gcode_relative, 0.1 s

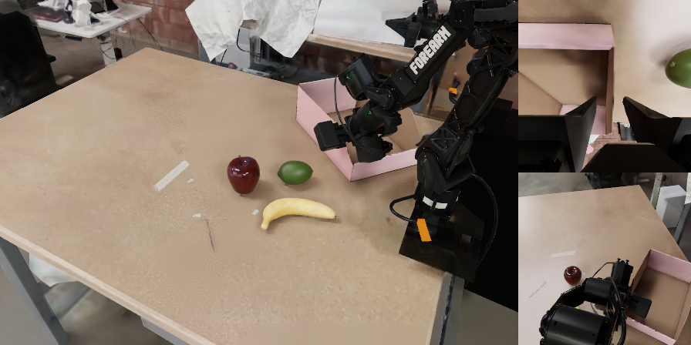R 232 -149 85, 45 -39 -80, 63 77 -1, 38. Camera 27 636 617, 37 -68 -63, -87 -49 2

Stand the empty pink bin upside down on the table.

G91 G1 X-0.2 Y0.0 Z0.3 A0.0 B0.0 C0.0 S0.0
